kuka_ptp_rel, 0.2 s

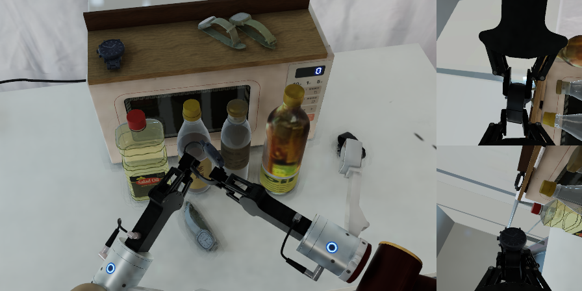R joints 38 47 -68 -112 126 -16 10, 475 23 259, 67 73 12, 27 -9 -96, 21. L joints -43 50 77 -94 37 4 49, 505 62 265, 62 -65 44, 36 -27 -89, 22. Camera 110 90 833, 59 -11 -80, -18 -98 0

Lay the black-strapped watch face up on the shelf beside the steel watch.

R: PTP_REL {A1 -0.06, A2 -0.01, A3 0.06, A4 0.01, A5 -0.03, A6 0.03, A7 -0.04}
R: GRIP(0.0)
L: PTP_REL {A1 -0.02, A2 0.07, A3 -0.07, A4 -0.14, A5 -0.03, A6 0.02, A7 -0.07}
L: GRIP(40.2)
